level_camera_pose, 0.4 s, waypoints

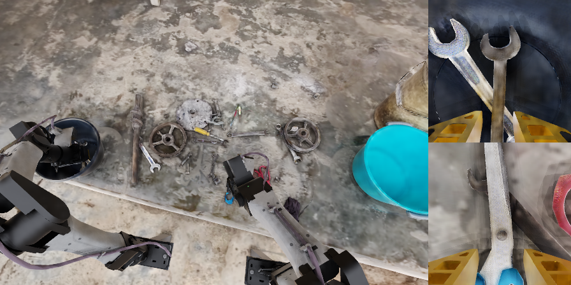R 92 732 113, 3 96 27, 99 1 -14, 35. L -507 719 212, -4 97 22, 97 -1 23, 23. Camera 753, 0 94 35, 100 0 0
R523683278503596527599501486035 L373680303496597522597499523023

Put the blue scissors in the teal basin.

R523686278503596526599501486035 L373680303495597522597499523024
